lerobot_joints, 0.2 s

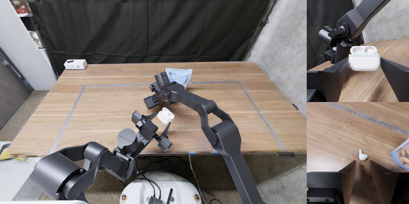R joints 26 144 121 -27 4 -3, 576 25 32, 60 23 -76, 45 -89 8, 27. L joints -28 103 23 82 14 15, 349 17 144, 74 -67 5, -63 -72 -28, 56. Camera -15 51 631, 69 0 -73, -1 -100 -1
{"right_j1.pos": 26.4, "right_j2.pos": 144.4, "right_j3.pos": 121.4, "right_j4.pos": -26.7, "right_j5.pos": 3.5, "right_j6.pos": -3.2, "right_grip.pos": 31, "left_j1.pos": -28.0, "left_j2.pos": 102.7, "left_j3.pos": 23.4, "left_j4.pos": 82.2, "left_j5.pos": 13.8, "left_j6.pos": 15.3, "left_grip.pos": 65}

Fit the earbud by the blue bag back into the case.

{"right_j1.pos": 26.1, "right_j2.pos": 147.6, "right_j3.pos": 124.7, "right_j4.pos": -26.8, "right_j5.pos": 3.0, "right_j6.pos": -3.9, "right_grip.pos": 33, "left_j1.pos": -28.0, "left_j2.pos": 102.7, "left_j3.pos": 23.4, "left_j4.pos": 82.2, "left_j5.pos": 13.8, "left_j6.pos": 15.3, "left_grip.pos": 19}
